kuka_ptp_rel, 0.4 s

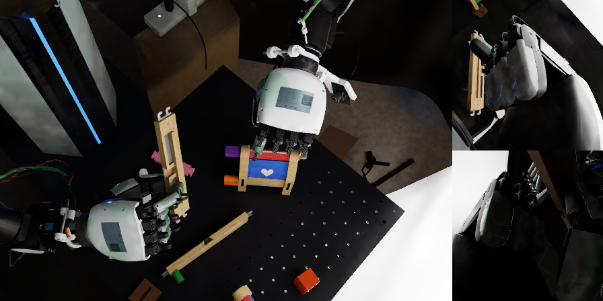R joints -53 -61 61 6 78 -21, 406 -67 191, -15 99 8, -89 -10 -45, 10, tips 38 89 68, 39 54 71, 23 75 5, 40 72 -8, 55 70 -19. L joints -2 -59 74 124 -37 -63, 456 85 211, -38 -39 -84, 60 -80 10, 32, tips 17 -101 82, 17 -42 83, 14 -73 18, 31 -73 7, 48 -74 -3. Camera 647 -201 913, -28 30 -91, 73 68 0

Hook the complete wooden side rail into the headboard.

R: PTP_REL {A1 -0.79, A2 4.70, A3 -10.66, A4 9.88, A5 -2.23, A6 -16.09}
R: GRIP(0.0)
L: PTP_REL {A1 4.63, A2 -0.63, A3 -1.06, A4 5.70, A5 5.23, A6 3.59}
L: GRIP(29.0)
